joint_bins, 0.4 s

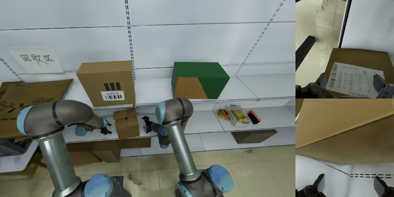R joints 105 -29 121 -236 -69 92, 533 77 126, 64 54 -55, 58 13 81, 88. L joints 104 -50 117 -146 -131 94, 481 383 126, 2 -66 -75, 97 20 -14, 87. Camera -90 67 1123, 69 -4 -72, -7 -100 -1

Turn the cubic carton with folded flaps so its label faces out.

129 131 126 127 126 131 255 128 130 126 130 128 129 253
